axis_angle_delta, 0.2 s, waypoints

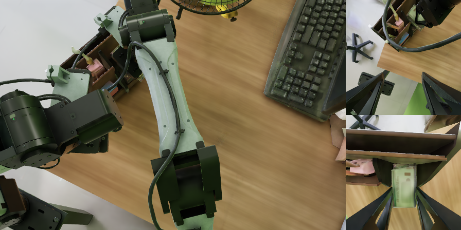R 393 136 103, 7 31 -95, 96 -28 -2, 47. L 196 133 217, 31 13 -94, 39 -92 0, 77. Camera 109 -93 947, 24 11 -97, 43 -90 0

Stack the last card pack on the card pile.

right position: 0.4 0.2 0.0; rotation: 0.43 -0.55 -0.71 1.1; gripper: 4.2
left position: 0.0 0.0 0.0; gripper: 7.7
